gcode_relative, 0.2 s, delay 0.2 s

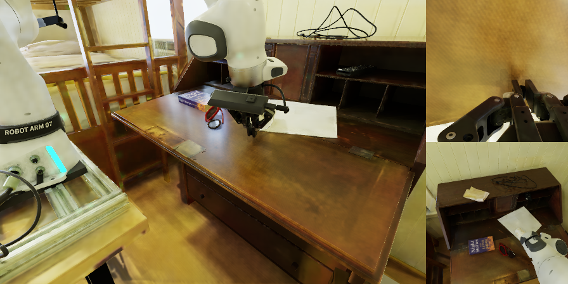R 441 -325 21, 27 4 -96, -18 98 -1, 13. Camera -37 -623 299, 63 61 -49, 68 -73 -3

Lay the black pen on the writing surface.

G91 G1 X-12.6 Y-2.3 Z2.0 A0.0 B0.0 C0.0 S0.0
